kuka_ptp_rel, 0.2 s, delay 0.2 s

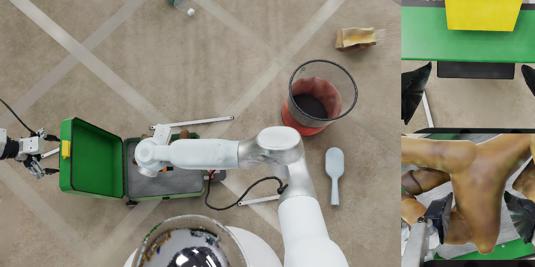R joints 2 85 -70 77 144 16 70, 432 97 154, 23 0 -97, -39 -92 -9, 54. L joints -46 -20 109 -72 -50 -23 67, 418 383 329, 0 -62 -78, -100 0 0, 92. Camera 99 -10 1425, 30 -3 -95, -10 -99 0

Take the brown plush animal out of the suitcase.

R: PTP_REL {A1 -0.10, A2 -0.15, A3 -0.15, A4 0.14, A5 -0.05, A6 0.11, A7 -0.09}
R: GRIP(19.7)
L: GRIP(91.9)
